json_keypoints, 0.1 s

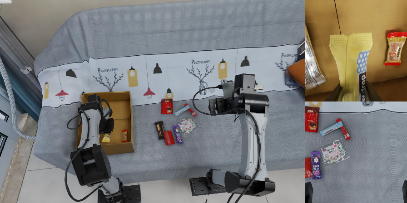R 273 -271 303, 48 1 -88, 2 -100 -1, 98. L 292 266 119, 0 -5 -100, -9 -99 5, 23. Camera -89 48 985, 53 -3 -85, -10 -99 -3
{"right": {"points": [216.0, -272.9, 408.8, 272.2, -212.0, 303.8, 274.1, -330.2, 302.9]}, "left": {"points": [291.6, 271.9, 239.1, 289.6, 245.1, 120.2, 293.6, 287.6, 118.2]}}

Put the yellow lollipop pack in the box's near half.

{"right": {"points": [215.9, -272.8, 408.9, 272.1, -212.0, 303.9, 273.9, -330.2, 302.9]}, "left": {"points": [284.4, 291.5, 218.2, 291.5, 271.1, 98.5, 291.8, 309.8, 98.2]}}
